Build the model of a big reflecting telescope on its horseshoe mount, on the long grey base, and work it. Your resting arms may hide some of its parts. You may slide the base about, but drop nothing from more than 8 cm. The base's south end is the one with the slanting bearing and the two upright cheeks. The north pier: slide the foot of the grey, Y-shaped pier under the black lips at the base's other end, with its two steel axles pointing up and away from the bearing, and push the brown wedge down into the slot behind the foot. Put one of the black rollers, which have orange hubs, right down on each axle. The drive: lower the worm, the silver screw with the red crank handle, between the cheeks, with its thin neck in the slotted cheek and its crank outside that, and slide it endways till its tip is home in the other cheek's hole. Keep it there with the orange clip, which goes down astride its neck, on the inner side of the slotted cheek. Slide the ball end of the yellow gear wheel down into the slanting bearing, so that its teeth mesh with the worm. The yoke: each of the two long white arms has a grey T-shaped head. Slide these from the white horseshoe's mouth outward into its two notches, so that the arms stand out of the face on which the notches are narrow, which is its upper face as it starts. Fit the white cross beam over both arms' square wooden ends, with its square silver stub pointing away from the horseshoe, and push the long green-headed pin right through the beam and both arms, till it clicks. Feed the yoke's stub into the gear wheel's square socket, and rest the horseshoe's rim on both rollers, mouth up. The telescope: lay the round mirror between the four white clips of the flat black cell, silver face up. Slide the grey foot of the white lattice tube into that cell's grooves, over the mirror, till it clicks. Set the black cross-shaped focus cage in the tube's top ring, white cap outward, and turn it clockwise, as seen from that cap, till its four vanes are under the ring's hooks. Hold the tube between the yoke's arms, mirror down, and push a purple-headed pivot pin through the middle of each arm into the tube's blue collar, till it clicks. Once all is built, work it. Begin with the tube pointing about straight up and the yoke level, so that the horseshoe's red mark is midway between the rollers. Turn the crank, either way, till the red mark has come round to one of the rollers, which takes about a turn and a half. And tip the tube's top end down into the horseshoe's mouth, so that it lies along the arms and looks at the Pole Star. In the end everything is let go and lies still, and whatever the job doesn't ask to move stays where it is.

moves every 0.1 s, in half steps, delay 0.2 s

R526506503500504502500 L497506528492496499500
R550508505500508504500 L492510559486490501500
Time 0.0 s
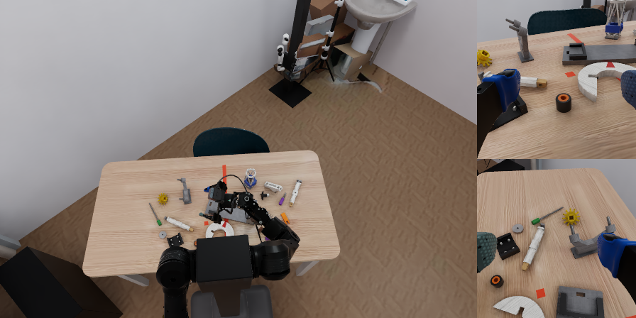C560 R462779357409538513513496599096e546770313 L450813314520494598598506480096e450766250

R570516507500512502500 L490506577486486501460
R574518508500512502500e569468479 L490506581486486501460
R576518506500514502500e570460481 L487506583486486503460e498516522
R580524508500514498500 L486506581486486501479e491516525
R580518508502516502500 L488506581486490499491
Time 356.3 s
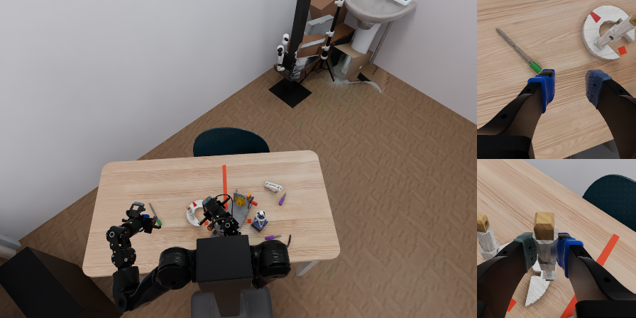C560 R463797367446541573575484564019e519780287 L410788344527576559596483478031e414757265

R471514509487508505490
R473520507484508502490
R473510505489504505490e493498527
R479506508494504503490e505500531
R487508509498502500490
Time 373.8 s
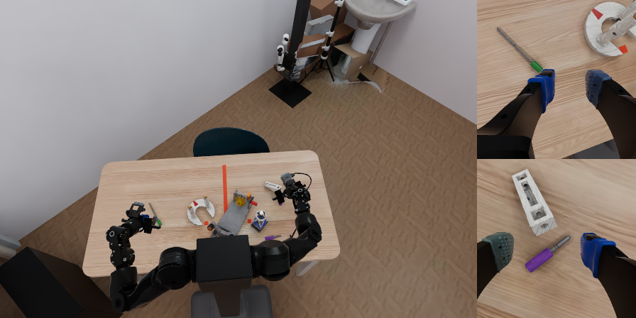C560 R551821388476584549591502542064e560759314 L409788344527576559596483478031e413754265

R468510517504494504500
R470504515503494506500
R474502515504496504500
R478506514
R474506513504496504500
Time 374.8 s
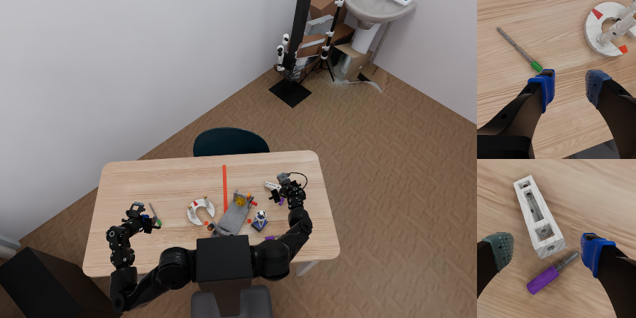C560 R548826391475583550590502543064e553761320 L409788344527576559596483478031e413754265

R483494506504496504460
R481494506502496504460
R481494506502496502469
R481494508504496502474
R483494506504496504474
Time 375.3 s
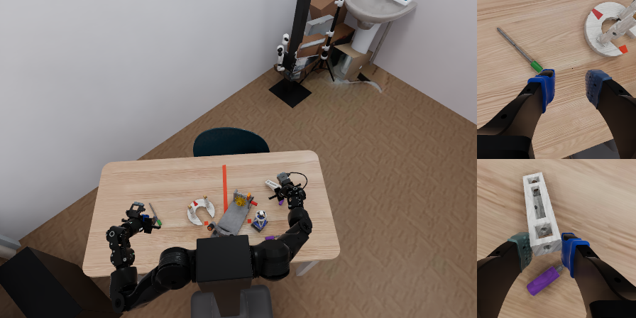C560 R548826391475583550590502543027e553761320 L409788344527576559596483478031e413754265

R481494506504496504474
R481494506504496504490
R481494506504496504490
R483496506
R481494506
R481494506
R481494504
R483494504
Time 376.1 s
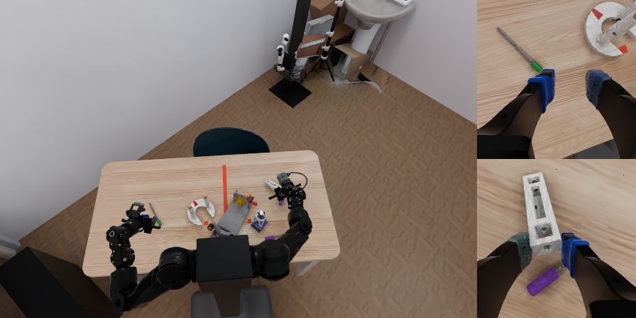C560 R548826391475583550591502542027e553761321 L409788344527576559596483478031e413754265

R483494504
R483496504
R483498504
R483496504
R485496505
R483494504
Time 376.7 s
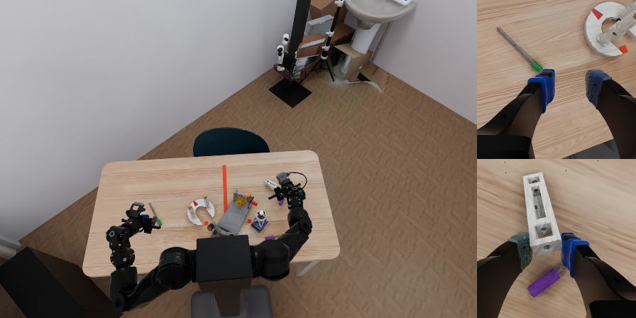C560 R548826391475583550590502543027e553761320 L409788344527576559596483478031e413755264

R483494506
R483474506 L512498497508504505500
R483454504 L523498494517508508500
R481436504504496504490 L535498490525514511500
R488434499502498504490 L540502486527514513500e531502457
R479430490499498508490 L536502486525512513521e522492458
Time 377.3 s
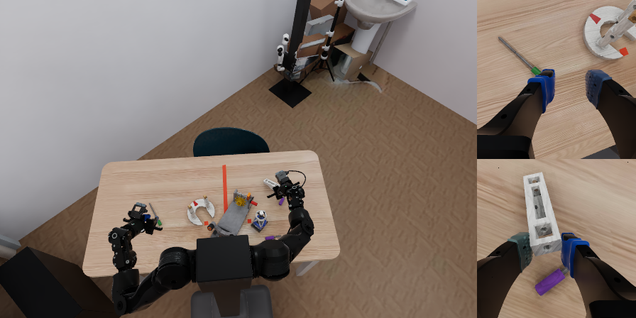C560 R546820392474583549590503543027e556760318 L413787344526571565595491471031e416756262

R473426485499498512490 L530506481519512512521
R470422483499498514490 L524506484517512510512
R481452490501498508490 L515502491510506505500e502486482
R477450490501498508490 L513500493512504505500e494478481
R470442481495500512490 L519502492513510509500
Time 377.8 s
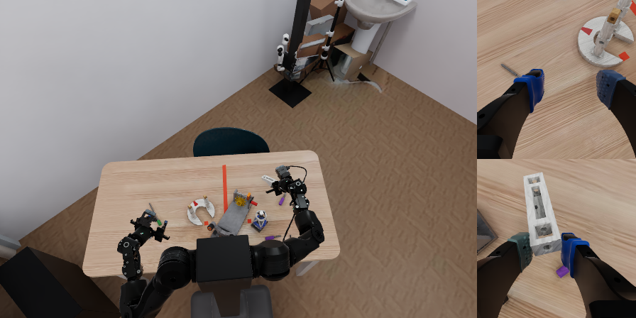C560 R542804389468583547590511542027e563757313 L419787342526560576593506463051e421756254

R464424480496500516490 L523506488515512510500
R475444489501498510490 L517504492512508505500
R475450485499498510490 L515502491512506505500e491476485
R466442476495500514490 L519498494515510508500e486466484
R458428476496500516490 L524506486515514512500
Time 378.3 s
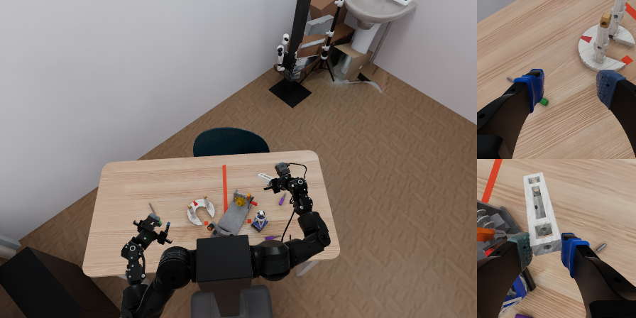C560 R538793384463583542590522537027e567754310 L422786342526551582590519460051e423754251

R471448485501500510490 L515506491509508507500
R468454481497500512490 L513502493512506505500e489476493
R461450470492502517490 L515498493517508510500e485472492
R451438465492502521490e491518493 L522506486515514512500
R468458477497500512490e484528496 L515506491507508507500
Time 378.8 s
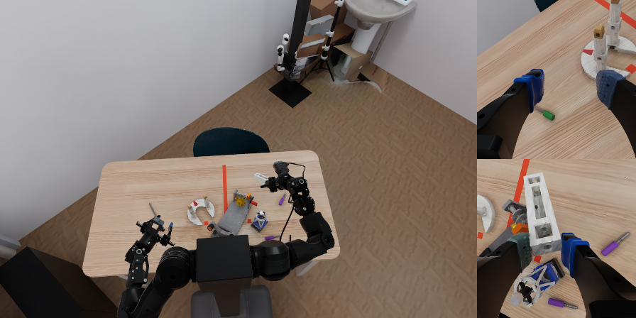C560 R530781378454581538588536531027e569752308 L426785340529542586584532456051e421750249

R456466475496500518490 L515504493511508507500
R444470460487502525490 L517500494519510512500e498494496
R446466462492502523490 L517504492517510510500e500494496
R446476460490504523490e473538491 L519506490519512510500
R438482453485504527490e463550490 L521502492525512513500
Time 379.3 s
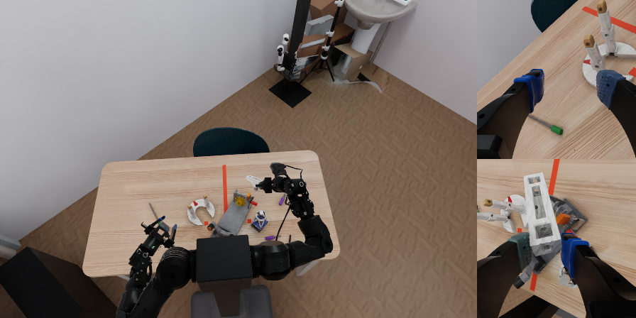C560 R522772370445577533584550522027e567756307 L430785339534532588576545454051e421748248

R444488462490502523490 L517502494517508510500
R444498460490502523490 L517500496517510510500
R440500456487504527490 L519496496525512513500
R450502463490500523490e458546482 L515500495517510508500
R450508463490502523490e448550477 L517500496517508508500
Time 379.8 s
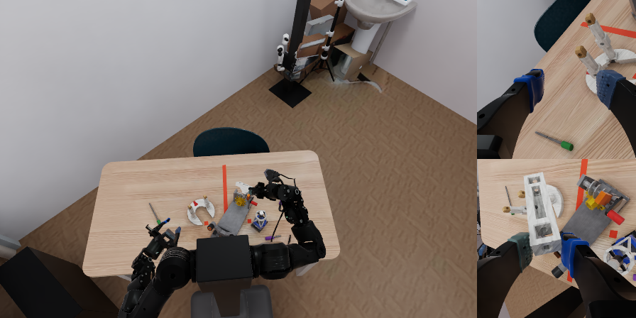C560 R510770360433570526574567509027e562763303 L435785337541520589565562456051e422749247

R438508459487506529490 L519496496525510513500
R444508460487502525490 L519500496519510510500
R448512460490500523490 L516500498517510510500
R442514458489502527490e438538453 L518496498523512510500
R442514458487502525490e433536451 L517498496521510510500
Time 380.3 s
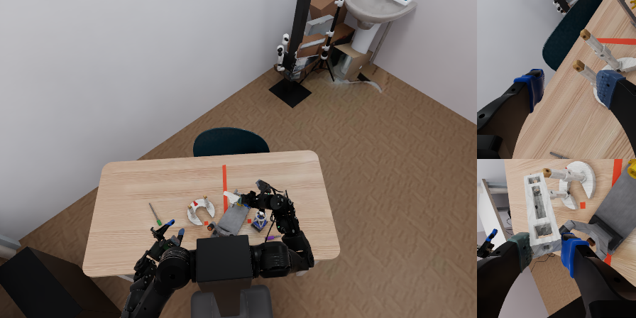C560 R500773351423561521562579499027e552772296 L439784336547509588555574462051e423751248

R440512458487502527490 L516498498519508510500
R438514455489500527490 L519498496519510510500
R434518453487500527490 L521498496521510510500
R432516453487500525490e434510441 L521498496521510510500
R432512453490500523490e433506443 L522498496521510510500
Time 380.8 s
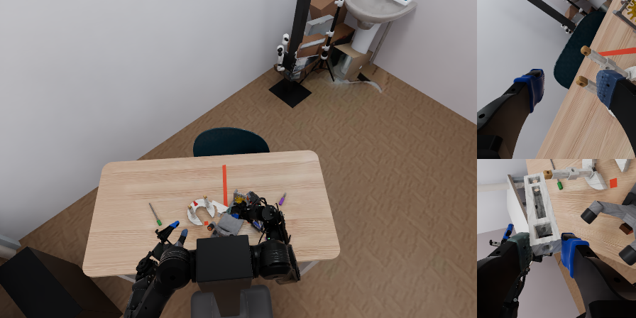C560 R487779341413547516546588487027e541777285 L443784334555499583544585472051e424754249

R436508457490500523490 L521498496519510510500
R456502473494500516490 L512498499514506505500
R466500480497502510490 L516498498516508506500
R465498484499502510490 L521498496519510510500
R464498480499500510490 L522498496519510510500
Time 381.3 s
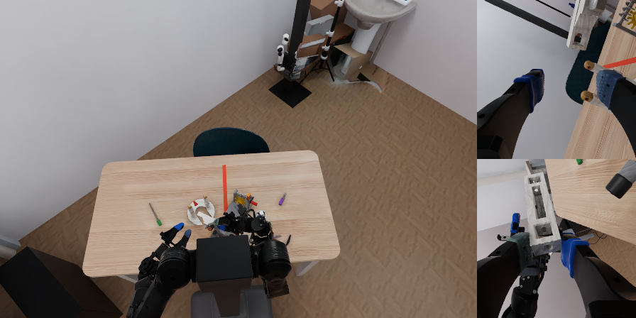C560 R475782332408538512535592481027e531778275 L448783333562492578535592482051e425756251

R479496492499502506490 L512498499512506505500
R490494499 L514498497512506503500
R496492504 L519498496516506506500
R496492504 L519498496513506507500
R498492504 L516498498512506505500
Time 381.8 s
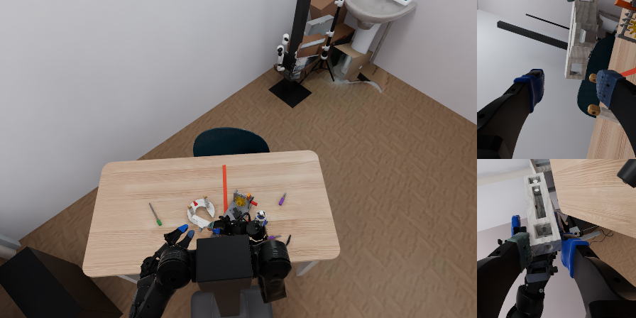C560 R471783330407535511532592479027e529777273 L452783331568486572528596492051e426758252

R498492504 L510498499508504503500e520516502
R498492504 L512498499508504503500e524518500
R498492504 L510496501510502503500
R497492506 L514496499512504503500
R498494504e508500503 L508498501508502503500
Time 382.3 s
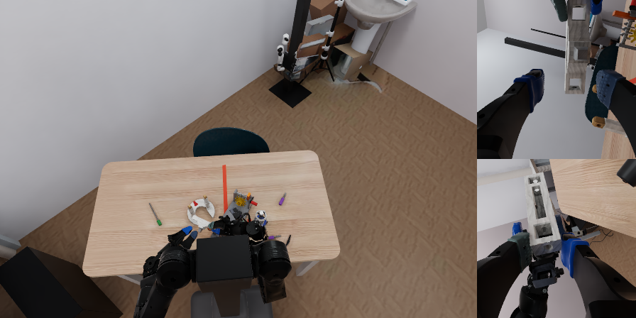C560 R471783330407535511532592478027e529777272 L455783330572484568524597497051e429760252

R498496502e508500503
hold
hold
R500496502
R500496502
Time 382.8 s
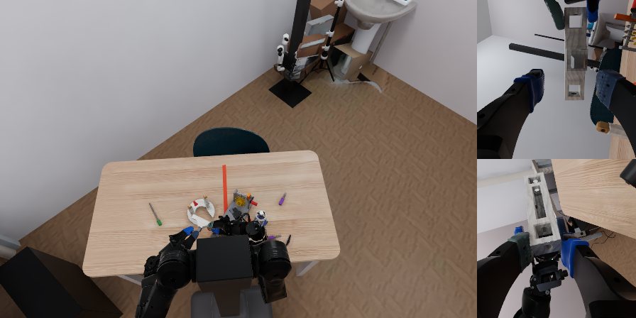C560 R470782330407534512531593479027e529777273 L456782330573483566522598501051e429761253

R500496502
R500496502
R500496502
R500496502
R500496502
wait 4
L515500514498500500500
L526502525496502498500
L522498520
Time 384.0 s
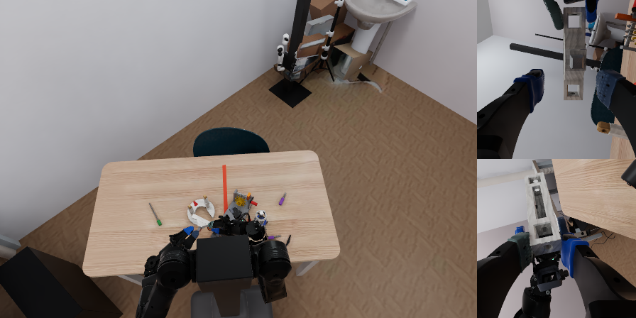C560 R470782330407534512531593479027e529777273 L457783331573484567522598500051e430762253

L518494520
L518496520
L520496520
L514496516498502498500e515514508
L513494511
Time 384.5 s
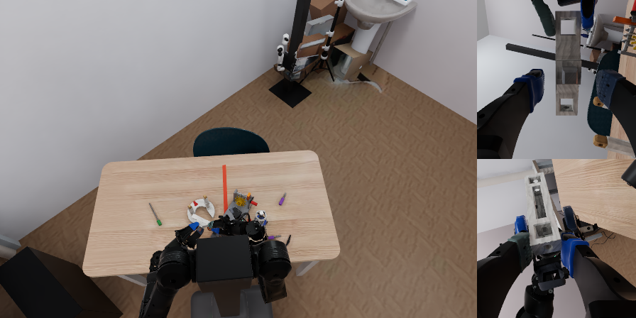C560 R470782330407534512531593479027e529777273 L462783336573484566523597499051e431765256

L511492511
L511494511
L511496513
L509494511
L505494507
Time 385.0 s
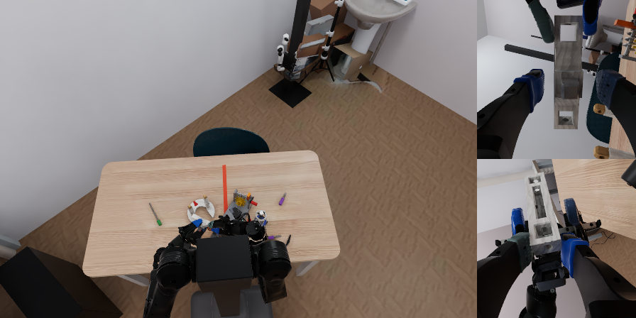C560 R470782330407534512531593479027e529777273 L465783338574484566523597497051e433767257

L502498502
L502500500500500500460
L500500500500500500460
L500498500500500500462
L500498500500500500477
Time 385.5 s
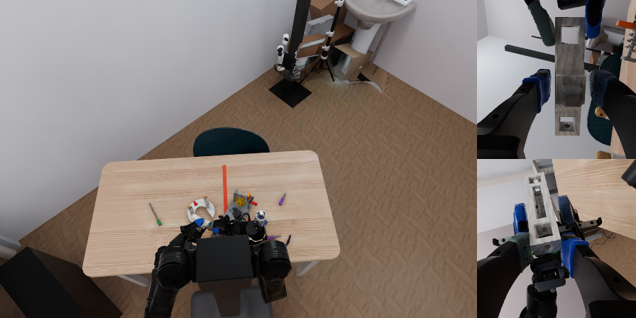C560 R470782330407534512531593479026e529777273 L465782339574484566523597498024e434767258

L500500500500500500477
L500500500500500500477
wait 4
R500500500500500500516
R500500500500500500516
R500500500500500500514
hold
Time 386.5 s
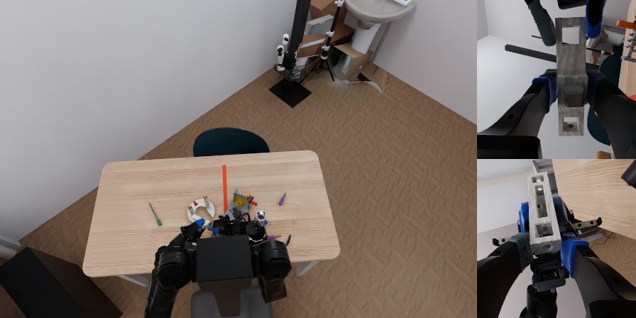C560 R470782330407534512531593479039e529777273 L465783339574484566523597498024e434767258

hold
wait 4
R512496497
R521492496
R524494496
R521498496
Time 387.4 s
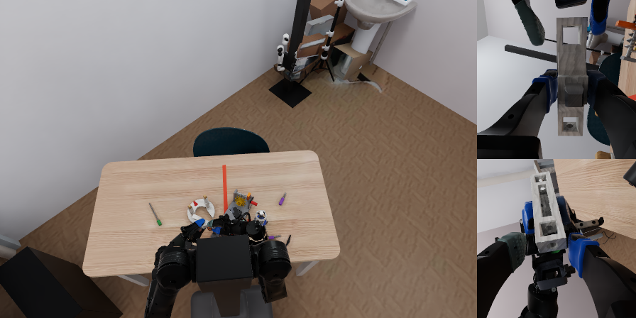C560 R472780330406533512530593480041e530777273 L465783339574484566523597498024e434767258

R519500496
R517500496
R517498496e495498491
R517498496e495498493
R514498499
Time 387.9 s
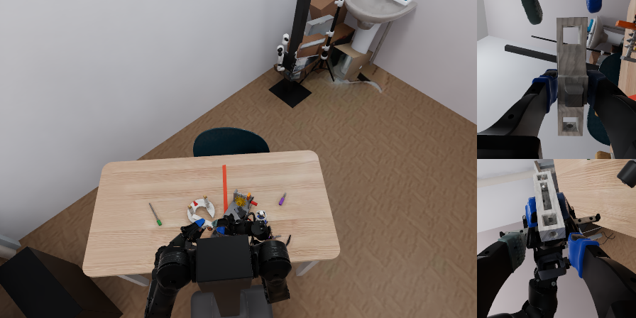C560 R476780329407534511531593480041e532777272 L465783339574484566523597498024e434767258

R508500499
R504500498
hold
hold
hold
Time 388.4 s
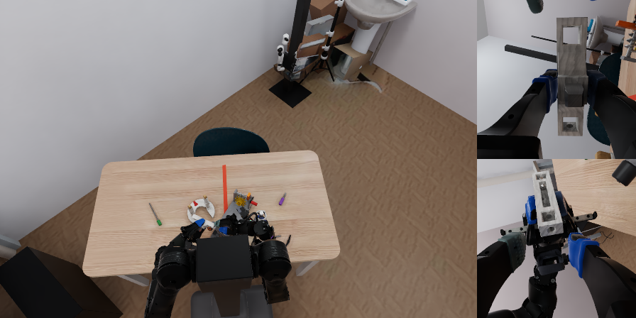C560 R478779329407534512531593480041e532776271 L465783339574484566523597498024e433767258

hold
R512504499507500495500 L495498508490498501490
R524506500515502487500 L490496515480496500490
R540512502524502478500 L488494521472494501490
R550518505527502475500 L486496521466492501490
R556522506529502473500 L486494519464490500490
R557524508531504475500 L488496517464488500490
R560524506532504477500e513480467 L490496517466488501490
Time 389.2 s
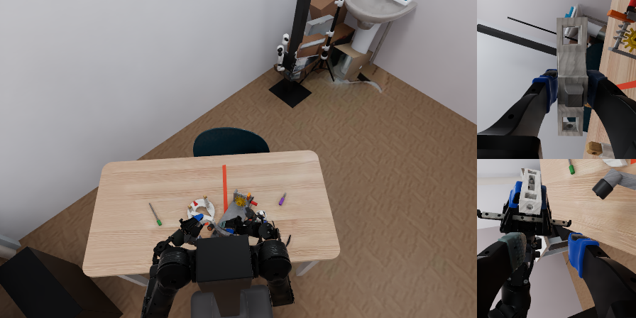C560 R487781330413544521544590498041e536774268 L463782344569502572525593473024e431766258

R562526506532504479500e508480465 L490498517466488501490
R562522506530506481500 L490498519466488503490
R564520507530508481500 L490496521468486503490
R564518507530508481500 L492494523470486503490
R564518505530508481500 L493494525470484503490
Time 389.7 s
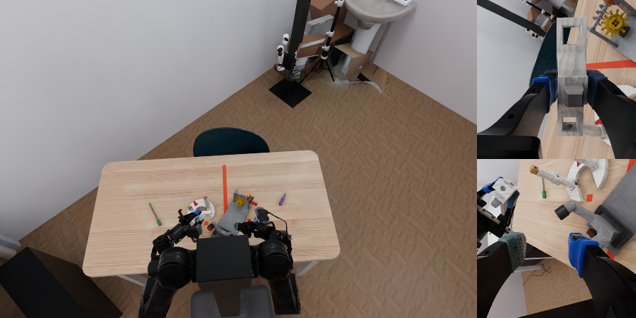C560 R501785333421548539559577523041e540769261 L460784348560529574529579446024e429766259

R562514504530508481500 L495494528472484501490e472502537
R560512506530508481500 L495492528472484501490e437482546
R559510508530508481500 L496504520467490507490
R561510510530508481500 L494504521467490509490
R565510511530508481500 L496504524467488507490e461488566
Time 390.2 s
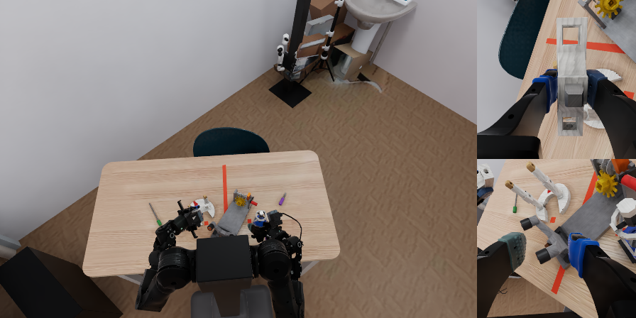C560 R516787336432546556572556541041e541765255 L458786353548553570537560429024e424766268

R567508511530508483500e527482493 L493504525469488507490
R573508512530508485500e573456491 L491504527469488507490
R574512504524502482500 L493504529469486505490
R547516495510498485500 L500498522484492502490e479482550
R537512496507498491500 L500498524484492500490e473474551
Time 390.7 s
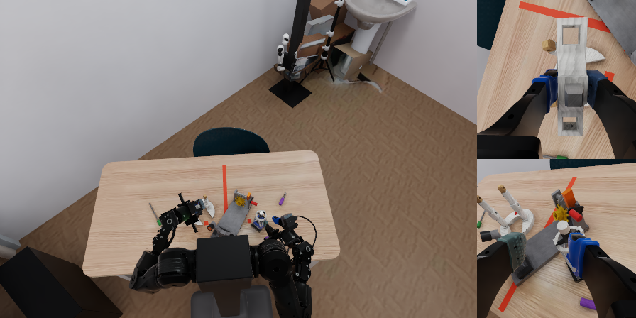C560 R533787340443535574581533548041e546760254 L456790357537575554543538418024e418765282

R540504500511502493500e544466506 L488510519473492505490
R532508497505500494500 L488504521481492506490
R513508495 L494502523481490504490
R502504498 L498510522472490501490e492476557
Re530472505 L498506520480492500490e485468549
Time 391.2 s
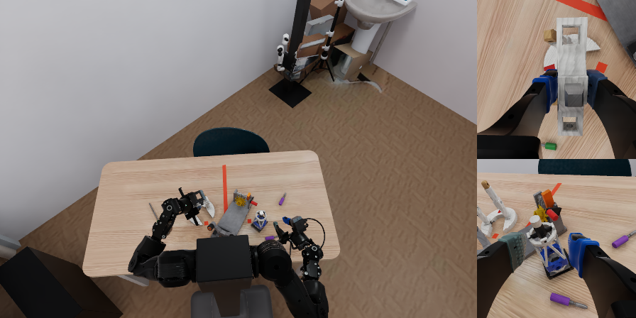C560 R540788340444534576583526549041e556753254 L455792361532585542549523416024e416762294

Re537464508 L490498523488494503490
R499508494496498498500 L486502521487492505490
R498506496 L490506517484492502490
Re523476508 L500504516486494499490e495474534
Re531470513 L498504516488494499490e491470533
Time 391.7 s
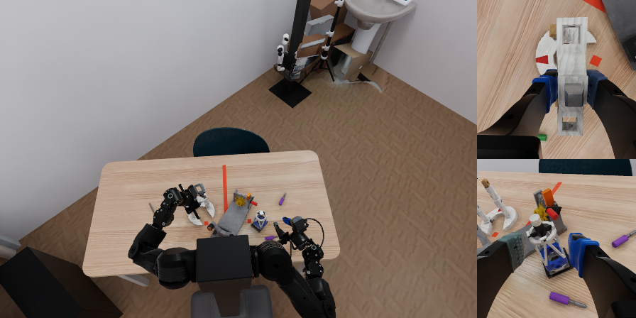C560 R540789340444534576583526549041e561749256 L454794364528592529554509417024e416758303

R496504496 L490502517488496501490
R498504496 L488500517492494501490
Re515484510 L497500510
Re513486507 L504500502e495488508
R498502498 Le493488505
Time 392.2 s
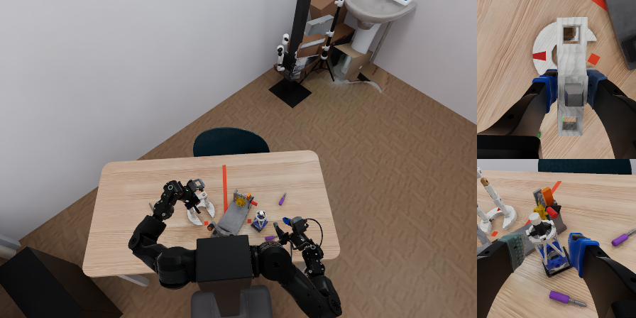C560 R540788340445533577583526549041e564745257 L453795367528593522558502419024e416755308

L496498502
L494498503
hold
hold
L496502504
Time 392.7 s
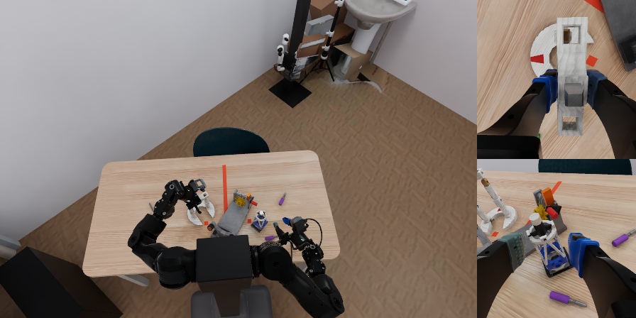C560 R540789340444534576583526549041e566744258 L454796367528594521557501418024e416754309

L495504506500498498490
L495506506498496498490
L497506506e493488505
L498504504e492486503
L498500504
L494498503
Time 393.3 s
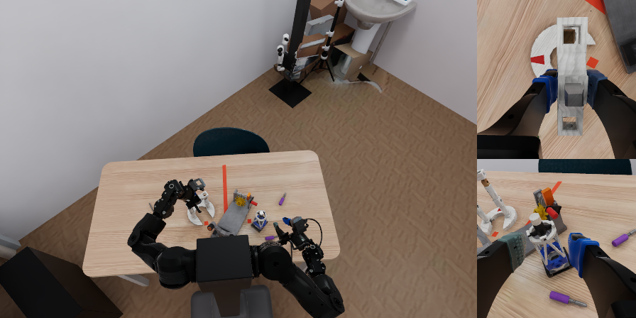C560 R540789340444534576583526549041e566744258 L454797367530593520558499418024e415753310

hold
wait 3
L500504500
L500510500500500498490
L500514498
L500516498
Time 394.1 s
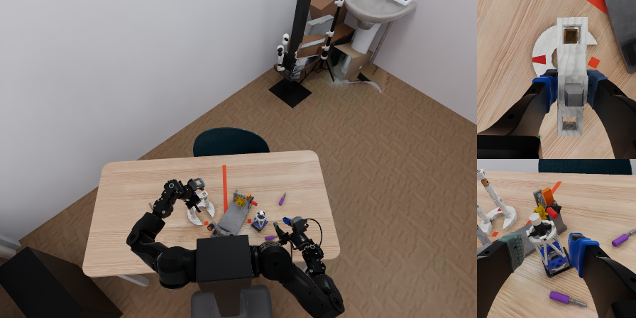C560 R540789340444534576583526549041e566744258 L454797369530593522559500419024e415753310

L500518496
L500520496
L501522494
L499528490e496496500
L497532490e496494500
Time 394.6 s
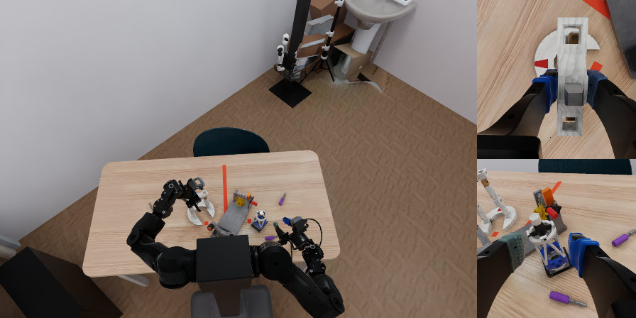C560 R540789340444534576583526549041e566744258 L454798370532592523559500419024e415752310

L491534487495500506490
L487532485493498507490
L486532482493498509490
L486532482491498509490
L486532482491500509490
